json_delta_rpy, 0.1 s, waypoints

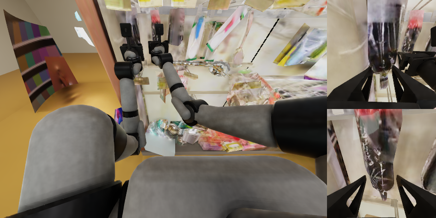R 766 97 164, 98 17 11, 18 -98 0, 72. L 647 206 171, 99 0 11, 0 -100 0, 43. Base. Camera 65 61 289, 70 0 -71, -1 -100 0

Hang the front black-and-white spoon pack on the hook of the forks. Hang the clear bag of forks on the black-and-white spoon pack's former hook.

{"right": {"position": {"x": -14.4, "y": 2.6, "z": 7.1}, "rotation": {"roll": 0.0, "pitch": 0.2, "yaw": -0.1}, "grip": 0.81}, "left": {"position": {"x": 0.3, "y": 0.1, "z": 0.5}, "rotation": {"roll": -0.1, "pitch": -0.2, "yaw": -0.8}, "grip": 0.43}, "base": {"forward": -0.6, "left": -0.3, "turn_left": -0.1}}
